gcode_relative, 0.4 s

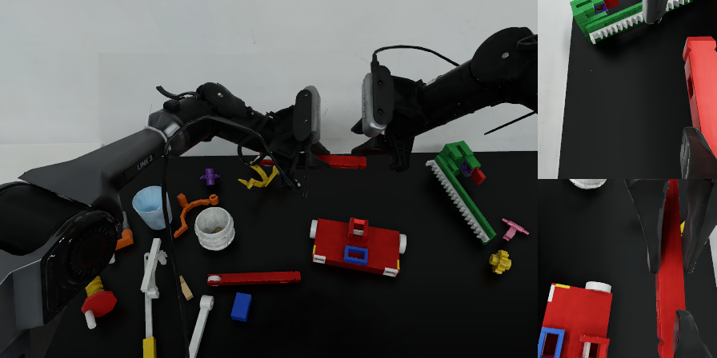R 429 -109 281, 39 52 -76, 91 -10 39, 31. L 436 -51 231, 15 -77 -62, -94 9 -34, 18. Camera 20 25 635, 68 3 -73, -1 -100 -4

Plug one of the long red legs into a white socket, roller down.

T1 G91 G1 X0.0 Y-1.3 Z2.3 A0.0 B0.1 C0.0 S31.9
T2 G91 G1 X-2.0 Y0.3 Z-1.1 A0.1 B0.6 C-0.5 S0.0
